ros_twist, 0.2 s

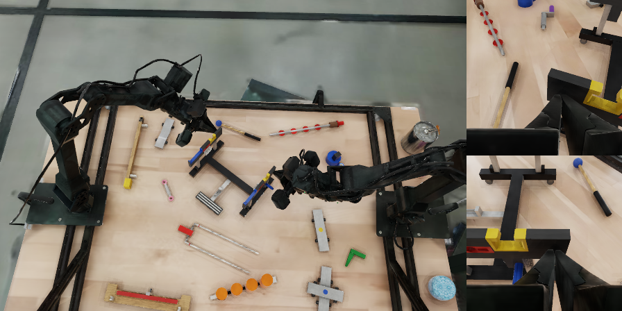R 85 -102 109, 46 62 -63, 80 -60 0, 0. L 219 89 109, -24 -80 -54, -96 28 1, 0. Camera -305 29 1070, 42 0 -91, 3 -100 2

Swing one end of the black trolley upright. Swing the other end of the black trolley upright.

right_twist: {linear: {x: -0.031, y: -0.039, z: 0.048}, angular: {x: -0.03, y: 0.03, z: 0.02}}
right_gripper: {position: 0.040}
left_twist: {linear: {x: 0.010, y: 0.049, z: 0.050}, angular: {x: -0.07, y: 0.01, z: -0.04}}
left_gripper: {position: 0.000}
